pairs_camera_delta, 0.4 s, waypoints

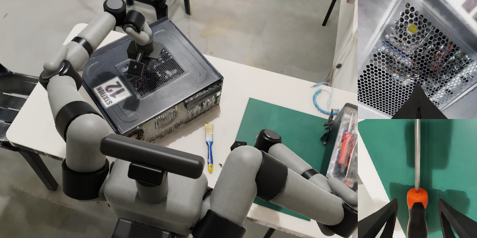R 251 197 1293, -16 75 65, 52 -49 70, 50. L -106 -176 1302, -1 52 85, -96 -24 14, 0. Camera 1242, 0 -51 -86

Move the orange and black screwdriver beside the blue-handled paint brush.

R: position x=-1 y=+3 z=+3 rotation rx=+0.3 ry=+0.1 rz=+0.0 grip=-50 | L: position x=+0 y=+0 z=+0
